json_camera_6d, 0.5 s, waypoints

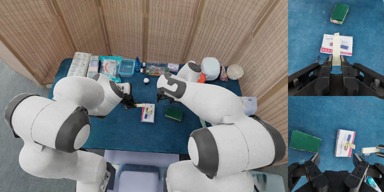R 126 34 1049, -31 50 81, -95 -11 -29, 74. L -62 51 1084, 53 40 75, 3 87 -49, 16. Camera 1104, 1 -50 -87
{"right": {"position": [0.126, 0.034, 1.049], "rotation": [0.059, 0.862, -0.503, -0.950, -0.106, -0.292], "gripper": 0.074}, "left": {"position": [-0.062, 0.051, 1.084], "rotation": [0.850, -0.283, -0.444, 0.032, 0.870, -0.493], "gripper": 0.016}}

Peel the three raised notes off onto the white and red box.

{"right": {"position": [0.196, 0.035, 1.032], "rotation": [0.017, 0.865, -0.502, -0.976, -0.094, -0.195], "gripper": 0.075}, "left": {"position": [0.012, 0.048, 1.082], "rotation": [0.852, -0.223, -0.474, -0.050, 0.866, -0.498], "gripper": 0.000}}
